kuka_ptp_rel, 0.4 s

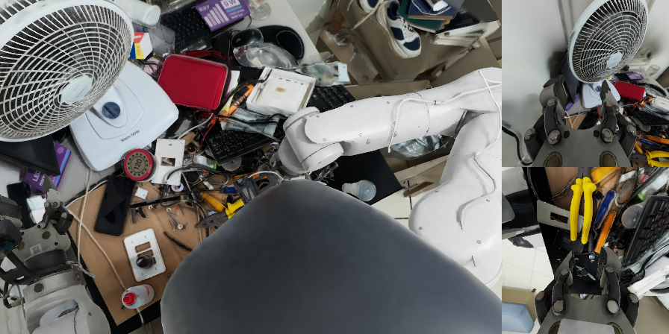R joints -30 -24 18 -132 -24 -14 72, 268 -155 130, 4 28 -96, 98 -19 -1, 45. L joints 83 -64 -91 -138 61 7 -43, 474 210 413, 96 -26 -4, -26 -97 0, 60. Camera 166 -6 1009, 18 -15 -97, -63 -78 0

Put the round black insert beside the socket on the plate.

R: PTP_REL {A1 -0.26, A2 6.86, A3 -0.51, A4 -1.33, A5 0.13, A6 -4.52, A7 0.30}
R: GRIP(44.3)
L: GRIP(61.9)
